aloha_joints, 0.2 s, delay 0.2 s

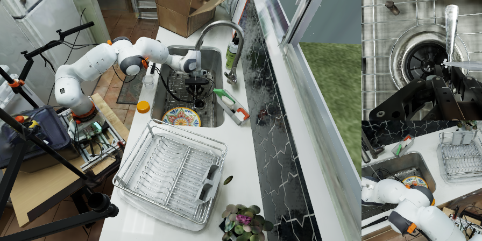R joints -20 61 10 -70 -35 120 -36, 240 668 -201, 32 -21 -93, -73 -67 -10, 20. Camera 889 0 849, -44 36 -82, 64 77 -1
[-0.355, 1.069, 0.176, -1.228, -0.606, 2.089, -0.635, 0.23]

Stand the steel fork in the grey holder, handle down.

[-0.357, 1.083, 0.182, -1.207, -0.585, 2.062, -0.651, 0.23]
